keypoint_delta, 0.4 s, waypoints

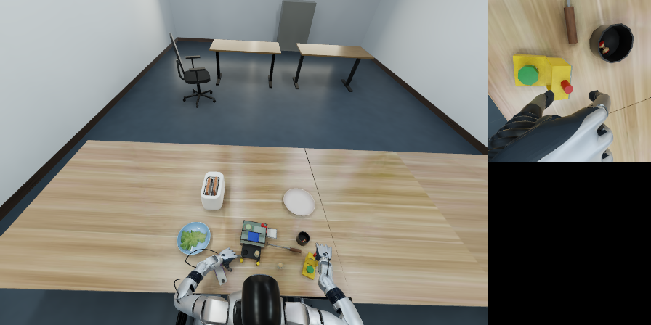R 416 1015 301, 6 99 14, 32 -15 94, 43, tips 9 70 136, 10 128 135, -5 80 89, -20 82 88, -33 86 82. L -17 1130 275, 36 88 -32, 68 -1 74, 70, tips -11 59 136, -15 147 129, 7 81 87, 20 83 85, 34 87 79. Camera 1147, 2 74 68, 100 -3 0

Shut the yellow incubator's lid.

R509505507495500510503500497t500500500i500501500r500500500 L500500500503500503497500497t500501500i500499500
